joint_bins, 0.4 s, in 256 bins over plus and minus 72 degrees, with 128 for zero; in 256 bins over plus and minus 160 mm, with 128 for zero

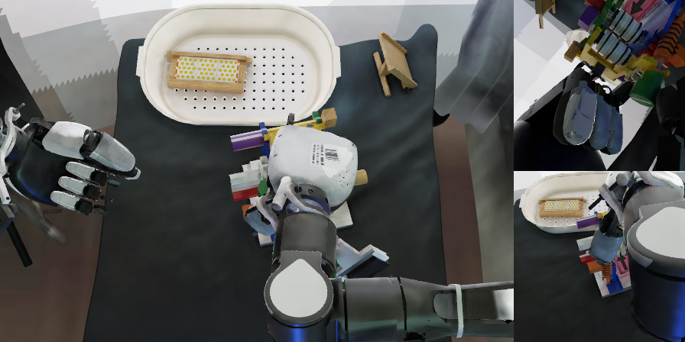R joints -6 -87 39 -74 -95 41, 388 33 168, 16 48 -86, -97 25 -4, 27, tips 15 100 80, 16 47 85, 20 76 14, 36 76 4, 53 77 -6. L joints 15 -50 86 -41 75 -12, 396 205 189, 44 -90 -1, -8 -2 -100, 19, tips 43 -93 60, 38 -47 63, 22 -65 6, 36 -66 -10, 51 -64 -22. Camera 148 15 843, 36 5 -93, 8 -100 -2

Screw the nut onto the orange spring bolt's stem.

127 154 124 126 187 109 137 127 134 129 127 122 130 128 128 128 128 128 128 128 128 128 128 128 128 128 128 128 49 128 128 128 128 128 128 128 128 128 128 128 128 128 128 128
